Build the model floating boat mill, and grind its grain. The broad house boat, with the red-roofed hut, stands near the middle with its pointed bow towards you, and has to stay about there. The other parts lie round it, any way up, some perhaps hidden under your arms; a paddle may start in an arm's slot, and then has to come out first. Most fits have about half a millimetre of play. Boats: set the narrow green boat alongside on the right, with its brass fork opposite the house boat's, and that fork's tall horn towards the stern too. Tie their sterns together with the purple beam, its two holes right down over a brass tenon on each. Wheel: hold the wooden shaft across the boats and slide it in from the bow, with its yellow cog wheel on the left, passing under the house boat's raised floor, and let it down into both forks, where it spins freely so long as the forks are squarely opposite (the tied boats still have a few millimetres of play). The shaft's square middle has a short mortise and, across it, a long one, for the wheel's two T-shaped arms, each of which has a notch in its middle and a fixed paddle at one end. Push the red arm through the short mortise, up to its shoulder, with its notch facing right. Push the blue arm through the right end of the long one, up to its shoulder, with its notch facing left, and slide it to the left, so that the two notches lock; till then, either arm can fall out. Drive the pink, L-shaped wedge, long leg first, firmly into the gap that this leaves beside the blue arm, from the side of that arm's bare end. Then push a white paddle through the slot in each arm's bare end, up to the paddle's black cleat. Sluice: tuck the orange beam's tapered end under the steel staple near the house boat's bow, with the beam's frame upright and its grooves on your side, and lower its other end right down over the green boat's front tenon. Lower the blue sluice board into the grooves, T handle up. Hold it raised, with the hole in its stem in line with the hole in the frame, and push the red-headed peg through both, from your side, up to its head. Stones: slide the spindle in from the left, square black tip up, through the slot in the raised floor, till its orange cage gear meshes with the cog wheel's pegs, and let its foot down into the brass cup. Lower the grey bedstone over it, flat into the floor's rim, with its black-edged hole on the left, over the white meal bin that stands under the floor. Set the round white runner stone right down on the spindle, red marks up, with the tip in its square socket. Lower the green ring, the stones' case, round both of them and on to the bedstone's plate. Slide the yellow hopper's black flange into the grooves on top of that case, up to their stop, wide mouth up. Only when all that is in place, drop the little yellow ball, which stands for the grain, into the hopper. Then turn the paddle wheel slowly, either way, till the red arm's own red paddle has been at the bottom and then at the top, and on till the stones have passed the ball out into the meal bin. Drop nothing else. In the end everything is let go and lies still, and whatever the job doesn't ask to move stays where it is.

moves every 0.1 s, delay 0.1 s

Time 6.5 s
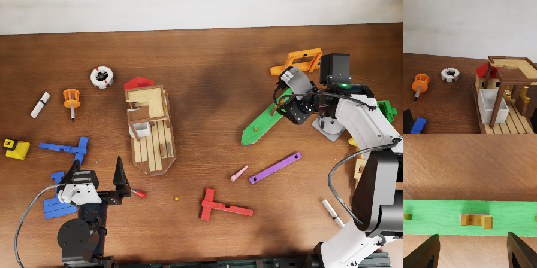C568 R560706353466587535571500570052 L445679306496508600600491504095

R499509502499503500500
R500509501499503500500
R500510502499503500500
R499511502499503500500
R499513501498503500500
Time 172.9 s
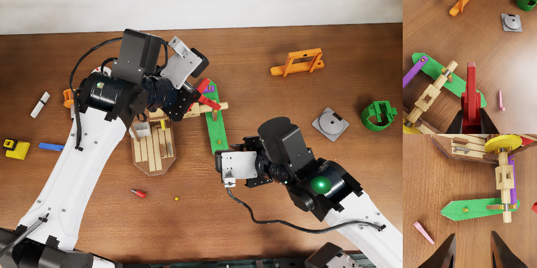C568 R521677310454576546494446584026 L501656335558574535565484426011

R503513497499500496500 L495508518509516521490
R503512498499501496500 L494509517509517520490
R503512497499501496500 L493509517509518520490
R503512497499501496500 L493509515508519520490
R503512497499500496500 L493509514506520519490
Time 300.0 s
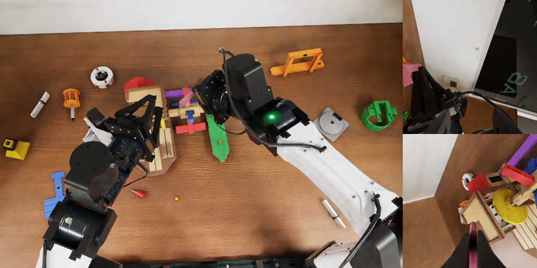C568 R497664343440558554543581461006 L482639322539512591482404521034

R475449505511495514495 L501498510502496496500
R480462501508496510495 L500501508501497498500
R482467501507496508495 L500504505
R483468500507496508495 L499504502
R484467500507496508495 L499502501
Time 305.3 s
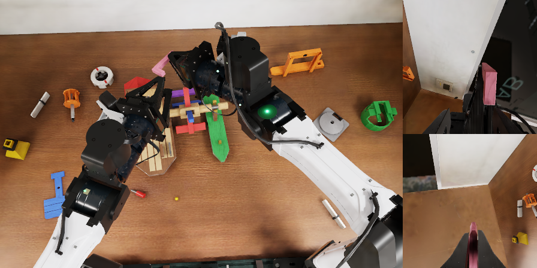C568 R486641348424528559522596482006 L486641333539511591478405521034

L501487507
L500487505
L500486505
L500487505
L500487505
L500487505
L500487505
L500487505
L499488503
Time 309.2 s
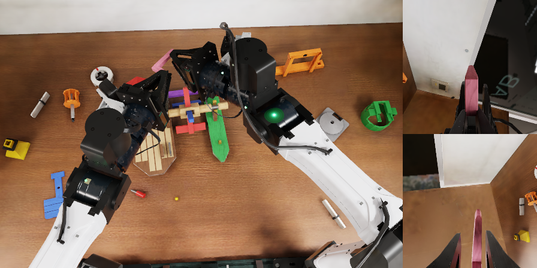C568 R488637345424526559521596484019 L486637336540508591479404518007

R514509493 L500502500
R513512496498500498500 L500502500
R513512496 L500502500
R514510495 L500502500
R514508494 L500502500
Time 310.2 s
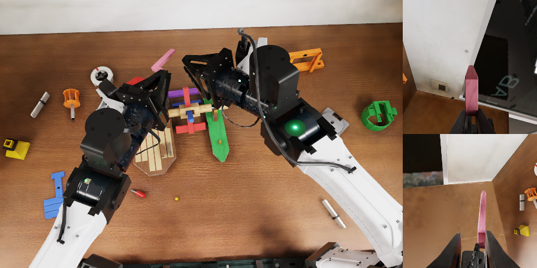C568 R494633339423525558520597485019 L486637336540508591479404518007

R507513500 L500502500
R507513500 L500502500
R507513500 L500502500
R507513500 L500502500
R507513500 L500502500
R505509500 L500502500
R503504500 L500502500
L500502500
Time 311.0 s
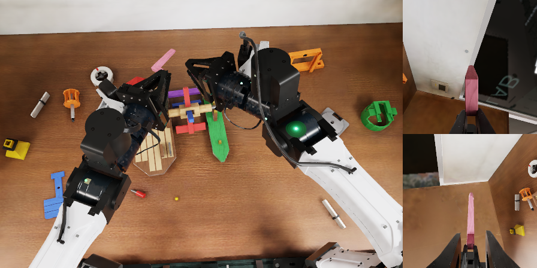C568 R495637339424528558522596483019 L486637336540508591479404518007

hold
L500502499
hold
hold
hold
L500502500
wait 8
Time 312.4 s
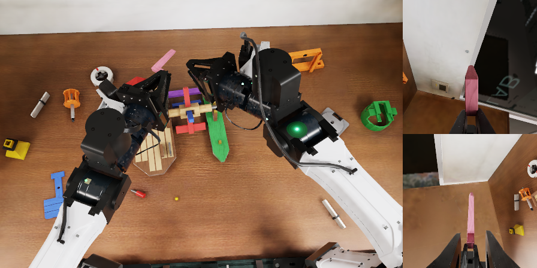C568 R495637339423528558522596483019 L486637336540509591479404518007

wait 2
R506513503495500500500 L503508502498499505493
R512527507489500499500 L506515504497498510493
R516536508485501499500 L508520506496496513493
R515541507482501500500 L510518506497496515493
R515545505480500501500 L509515505498496517493
R514545505480500501500 L507510505499496516493
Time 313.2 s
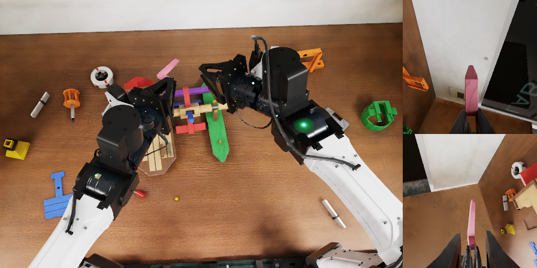C568 R503646342425535556522593471019 L488648338535521591492404526008

R514547504479501502500 L507506505500497517493
R515548502478501503500 L508503504501497517493
R513543501479501503500 L508500504502498516493
R515543499478502503500 L508501503502498517493
R516543497477502504500 L508502503501498518493
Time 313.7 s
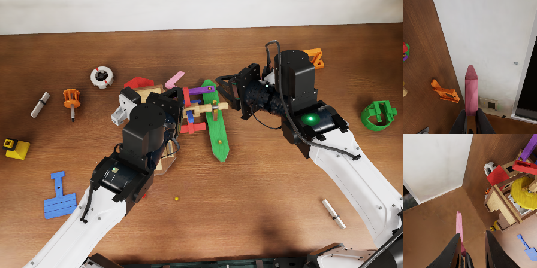C568 R511660343427546550520585451019 L491658338528534590513406532008

R513538497479502504500 L507499503501499516493
R514538496478503505500 L507500502501499517493
R516539493477503506500 L508501501502499519493
R513533494480503505500 L507498501502500515493
R514534492479503507500 L506499501502500517493
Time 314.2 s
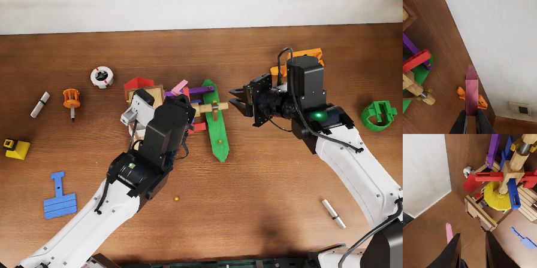C568 R520672342427554542513572431019 L494665337519544588534413536007

R516535490477504508500 L507500500501500519493
R520539487474505509500 L510503498501501523493
R520538486473506510500 L509504498501501524493
R510526489480504509500 L508501498502501524493
R502515493487502506500 L508500498502502525493
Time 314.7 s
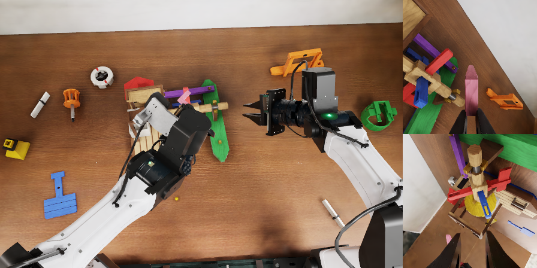C568 R529684339425557534502553415019 L497673335509552585557428538007

R496508495491500504500 L507498497503502525493
R497507497493500503500 L507498497503502525493
R497508498494500502500 L507497496503503525493
R498508498494500502500 L507497496503503525493
R498508499494500502500 L507498496503503525493
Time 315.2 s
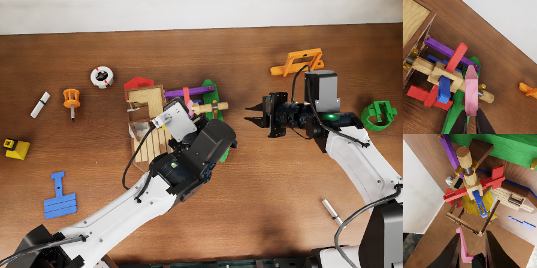C568 R529685337424556532500549413019 L499679331495555583582454535007

R498508499494500502500 L508500496503503525493
R498508499495500501500 L508505496503504525493
R498508499495500501500 L508509495504504525493
R498508499495500501500 L507512494504504525493
R498508499495500501500 L505515492504504525493
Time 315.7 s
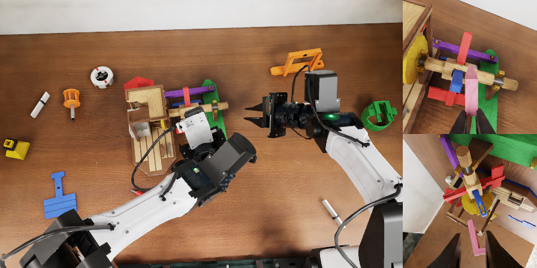C568 R529685337423556532500549413019 L503686328484552584594482529007

R498508499495500501500 L501511494503502519493
R498508499494500501500 L499511496503502517493
R499506499495500501500 L499509498503502514493
R499502501 L499511497502502514493
R499499502 L499510500501501511493
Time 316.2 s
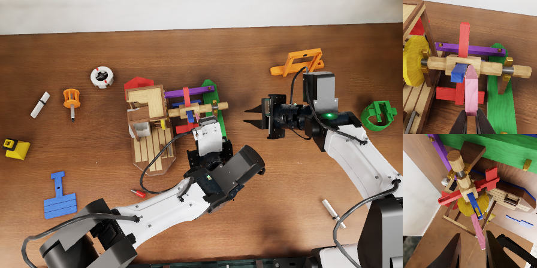C568 R529687337423557529500545411019 L503692327478547585597500525007

R499499502 L499507502502501508493
R499499502 L499505504502500506493
R499499502 L497505504501500506493
R499498502 L497506504501500505493
R499497502 L497506505501500504493
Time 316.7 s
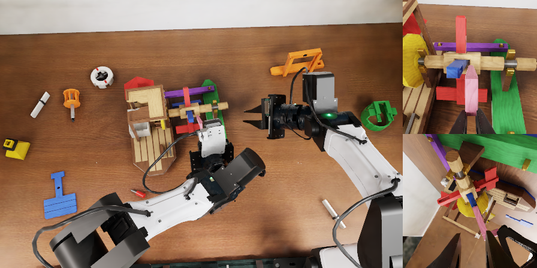C568 R529687336423557529499544410019 L504695328478546586597504522007

R500497502 L495505503501499504493
R500497502 L496503502501499504493
R500497502 L497501501501499503493
R500497502 L497500501
R500497502 L497500501
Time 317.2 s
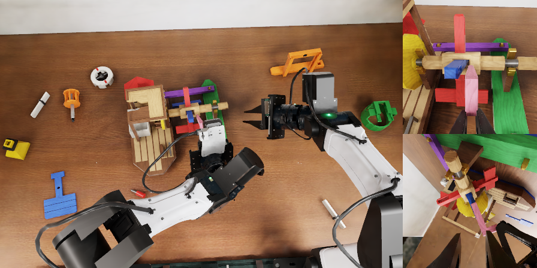C568 R529687336423557528499544410019 L503696329478545586597506522007

R500497502 L497500501
R500497502 L497500501
R500498502 L497500501
L497500501
L498500501
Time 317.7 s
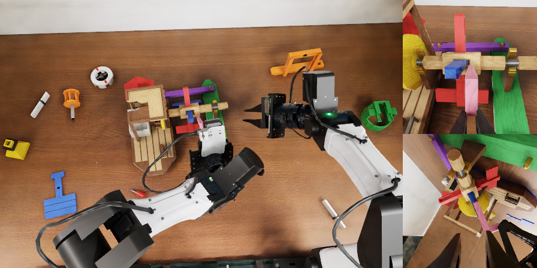C568 R529687337423557529499544410019 L503696329477545586597507522007

hold
hold
hold
hold
L499501503
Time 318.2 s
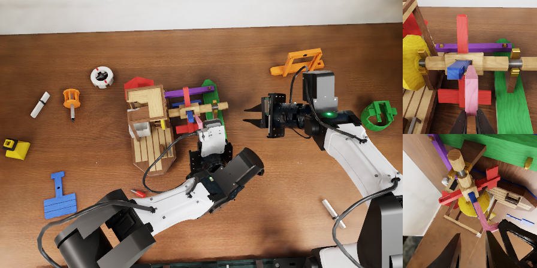C568 R529687337423557529499544410019 L503696329476544586597508523007

L498503505
L498504504
L497506503
L498507504
L498506503
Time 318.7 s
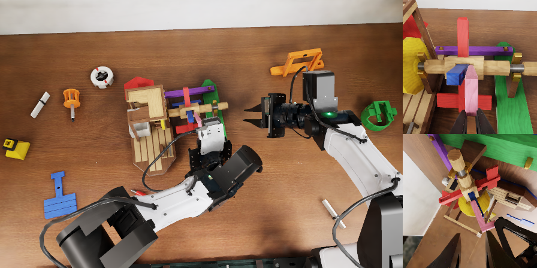C568 R529687337423557529499544410019 L502697331475543587597507524007

L498507503
L499507504
L500507504
L501507501497502501493
L502505499497502501493
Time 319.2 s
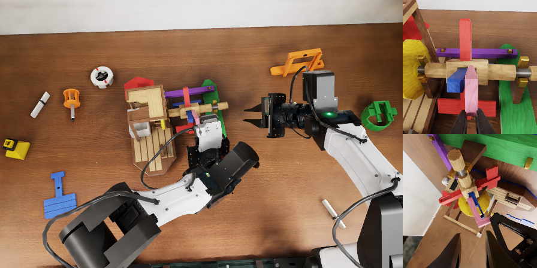C568 R529687337423557529499544410019 L501698333474542587597507525007

L502504499
L502503499
L502503499
L502503499
L502503499
L502503499
L502503500
L502501500
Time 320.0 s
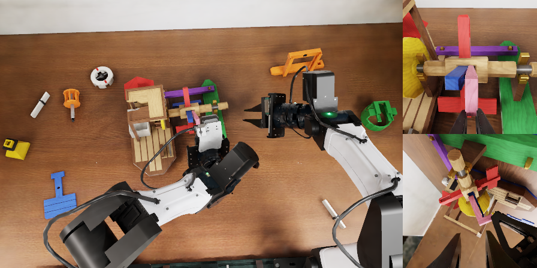C568 R529687337423557529499544410019 L501699333475544586597508524007

hold
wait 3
L500501502
L500503504
L500504505501500499493
L500504506501500498493
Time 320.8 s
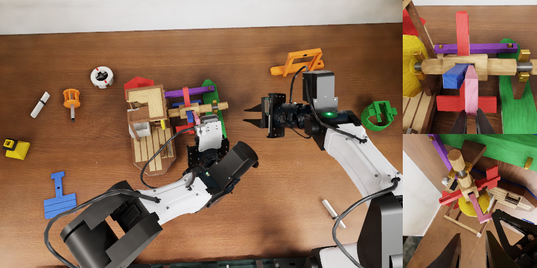C568 R529687337423557529499544410019 L501700333475544586597509523007

L499504505
L498506505500501499493
L498506504
L498507504500502499493
L498508503
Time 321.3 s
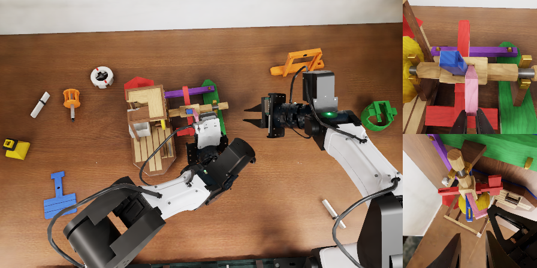C568 R529687337423557529499544410019 L501701336476543587597506524007

L500500500500500500493
L500500500
hold
hold
hold
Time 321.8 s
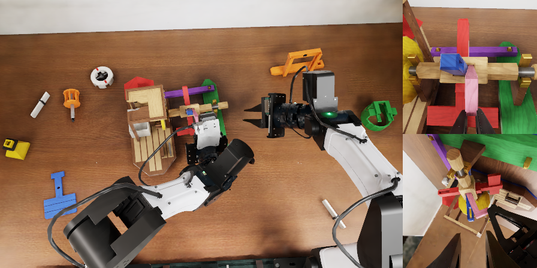C568 R529687337423557529499544410019 L500701336476543587597507523007

L501498501
L501498501
L503500500500501499493
L504502498
L504502497
L503502498
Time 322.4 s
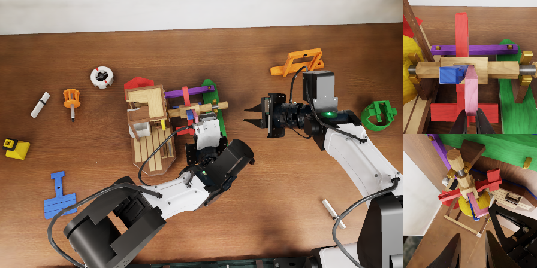C568 R529687337423557529499544410019 L500702336477543587597507523007

L502501499
L501500500
L500500500
hold
hold
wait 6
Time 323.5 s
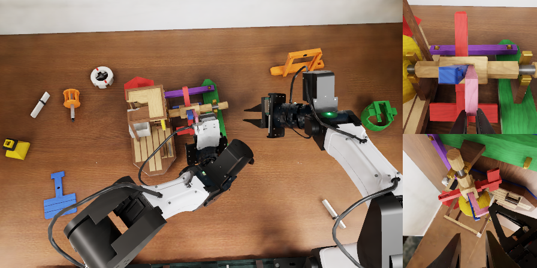C568 R529687337423557529499544410019 L500702336477543587597506523007

hold
hold
hold
hold
L500496501495499499493
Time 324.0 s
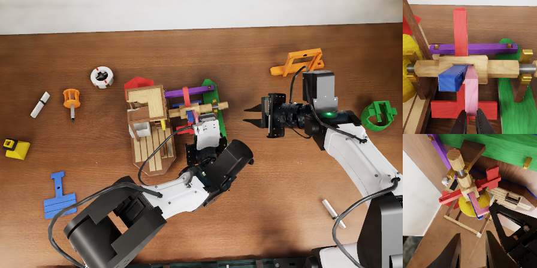C568 R529687337423557529499544410019 L500702335477544587597506522007

L500494502489499497493
L503490504487499494493
L500500500500500500493
L500500500500500500493
L496502498498500503493
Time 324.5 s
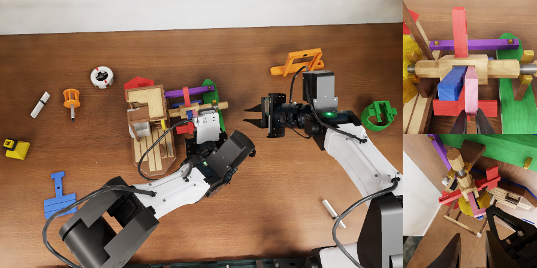C568 R529687337423557529499544410019 L500701336477551583597508522008

L498499500498499503493
hold
hold
hold
L500499501
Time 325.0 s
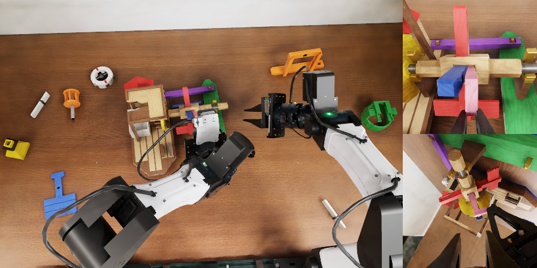C568 R529687337423557529499544410019 L500701336476552582597510522008

L500499503499500501493
L500500503
L501500503499500499493
L500501504498500499493
L500501505497500498493
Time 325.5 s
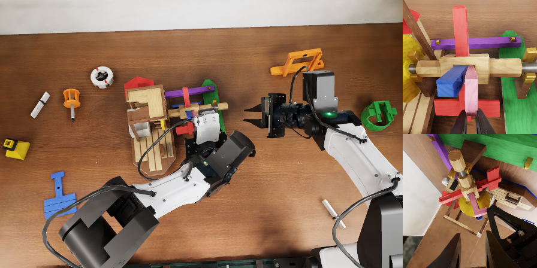C568 R529687337423557529499544410019 L500701336476552582597511521008

L500502506497501497493
L500502507496501497493
L499503506496501497493
L499502507496501496493
L499503506496501497493
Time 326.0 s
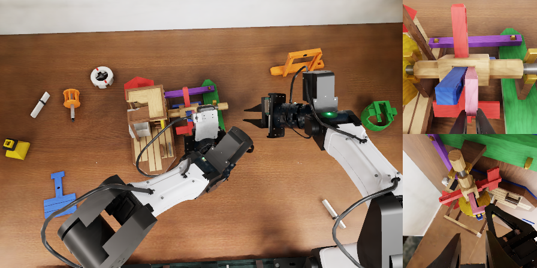C568 R529687337423557529499544410019 L499701337478556580597510521008

L499503506496501497493
L500503506496501497493
L499503506496501497493
L499503506496501496493
L499503506496501496493
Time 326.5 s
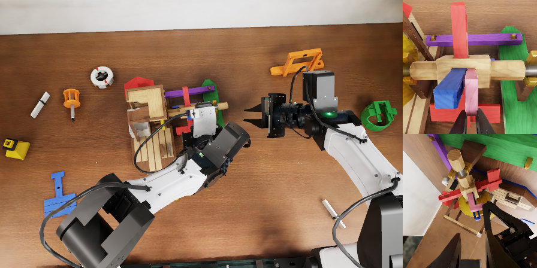C568 R529687337423557529499544410019 L499702338480559578598508520008

L500500500500500500493
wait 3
L499500500499500500493
L499500500498501499493
L499500500497501498493
L499499501497502497493
L499499501495502496493
L499498502494502496493
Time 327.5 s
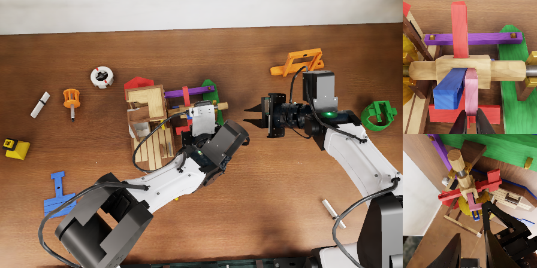C568 R529687337423557529499544410019 L499702339481561577598507519007

L499498502494501496493
L500499503494501496493
L500499503494501496493
L499499503494501496493
L500499503494500495493
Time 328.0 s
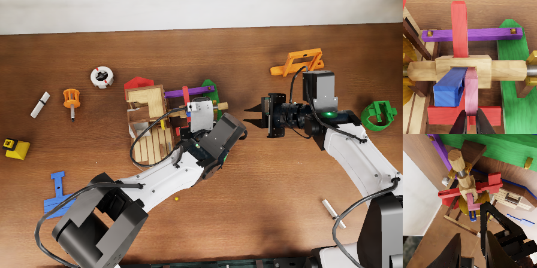C568 R529687337423557529499544410019 L498702339483567573598506517007

L500499504493500495493
L500500504493500496493
L500500504493499496493
L500501504493499496493
L500502505493498496493
